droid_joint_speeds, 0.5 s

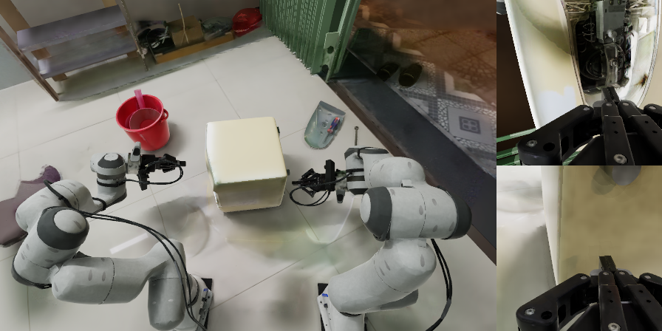R joints 7 8 -12 -145 83 108 24, 440 -124 163, 11 92 -36, 99 -9 9, 0. L joints -80 -39 110 -128 -35 113 43, 487 366 226, 20 -93 -31, 2 32 -95, 0. Camera -111 41 1218, 52 4 -86, 4 -100 -2

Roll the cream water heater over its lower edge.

[0.04, 0.02, 0.05, -0.01, 0.09, 0.05, -0.03, 1.00, 0.00, 0.00, 0.00, 0.00, 0.00, 0.00, 0.00, 1.00]
